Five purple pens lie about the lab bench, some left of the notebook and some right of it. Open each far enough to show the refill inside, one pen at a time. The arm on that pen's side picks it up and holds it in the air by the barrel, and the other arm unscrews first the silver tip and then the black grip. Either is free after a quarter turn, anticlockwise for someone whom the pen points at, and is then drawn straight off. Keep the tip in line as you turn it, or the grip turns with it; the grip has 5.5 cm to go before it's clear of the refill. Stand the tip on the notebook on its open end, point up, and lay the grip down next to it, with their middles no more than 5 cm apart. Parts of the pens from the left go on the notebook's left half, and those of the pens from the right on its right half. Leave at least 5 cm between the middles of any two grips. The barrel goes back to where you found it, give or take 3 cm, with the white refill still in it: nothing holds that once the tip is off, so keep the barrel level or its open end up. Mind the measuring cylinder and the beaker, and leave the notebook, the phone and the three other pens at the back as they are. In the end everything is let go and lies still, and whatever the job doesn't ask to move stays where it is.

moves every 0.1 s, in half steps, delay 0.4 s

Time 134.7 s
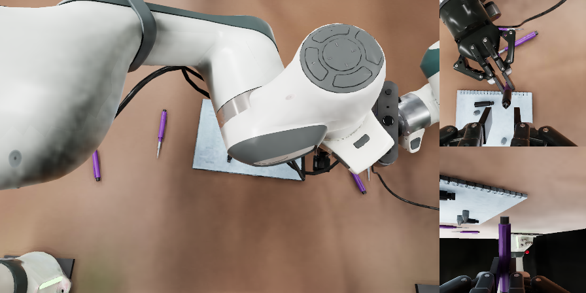C571 R559662302412532464538500407014e647540267 L553638299529595511489515402028e428535256

hold
L504516500
L510530502
L514540504
L515538506
L511526505
L509522504
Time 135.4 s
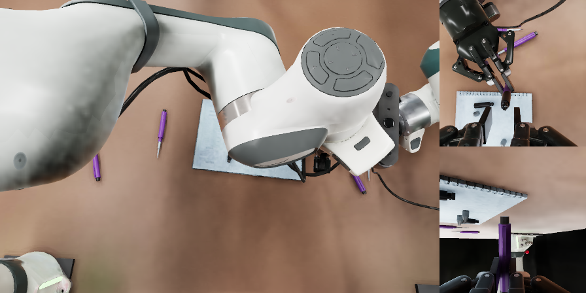C571 R559662302412532464538500407014e647540267 L553640299529595511488515402028e429536256

L507516503
L506514502
L504506502500500500472
L502502501500500500472
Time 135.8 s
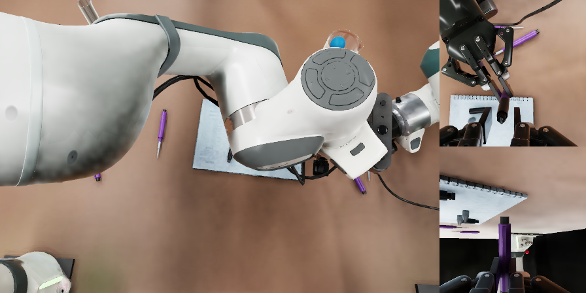C571 R559662302412532464538500407014e647540267 L556647300529595511488515402028e432540259

L501500503500500500474
L500502500500500500485
L500502500500500500487
L500502500500500500487
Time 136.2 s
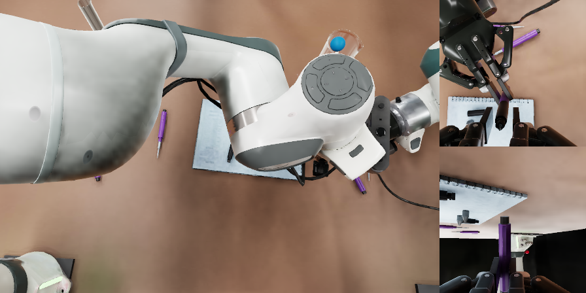C571 R559662302412532464538500407014e647540267 L556649300529595511488515402021e434541259

L500502500487458495487
L500502500474416489490
L500500500472404488490
R498496499 L499500497472404490490
L499500497472404490490
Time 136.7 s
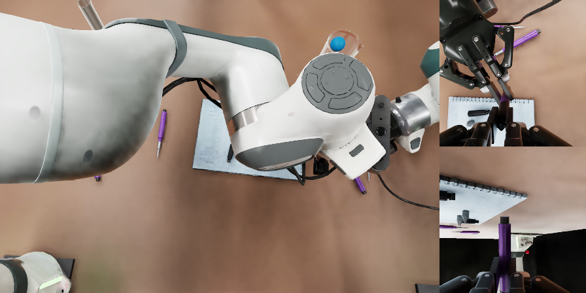C571 R559662302412532464538500407014e647540267 L556649300529595511495513401013e434541259

L501500498472404488490
L501500498471404488490
L501500498471404488490
L501502498471404488490
